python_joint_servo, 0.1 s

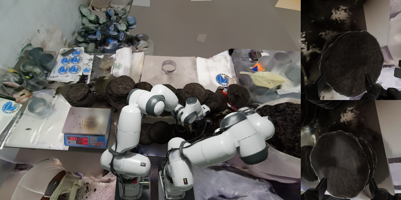R joints -85 34 22 -116 8 127 -53, 281 -559 174, 14 44 -89, -27 -85 -46, 79. L joints -11 45 -41 -121 11 168 -33, 333 -410 178, -14 -44 -89, -27 -84 46, 76. Camera -189 16 1408, 53 -1 -85, -1 -100 0
right.servo_j([-1.487, 0.590, 0.379, -2.026, 0.134, 2.212, -0.927])
right.gripper.move(0.079)
left.servo_j([-0.193, 0.785, -0.713, -2.107, 0.193, 2.936, -0.573])
left.gripper.move(0.076)

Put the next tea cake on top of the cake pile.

right.servo_j([-1.488, 0.583, 0.379, -2.031, 0.135, 2.210, -0.927])
left.servo_j([-0.190, 0.778, -0.713, -2.117, 0.193, 2.932, -0.574])
left.gripper.move(0.077)
